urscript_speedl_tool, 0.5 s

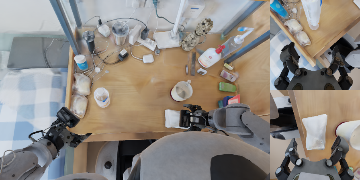R 327 768 61, -45 89 6, 12 -1 99, 120. L -138 697 33, 44 71 55, 79 0 -62, 112. Camera 834, 12 96 24, 99 -12 0

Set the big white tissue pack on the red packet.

speedl(in_tool([-0.016, -0.001, 0.049, 0.00, 0.00, 0.00]), a=5) # right
rq_move(9) # right
speedl(in_tool([0.000, 0.000, 0.000, 0.00, 0.00, 0.00]), a=5) # left
rq_move(17) # left
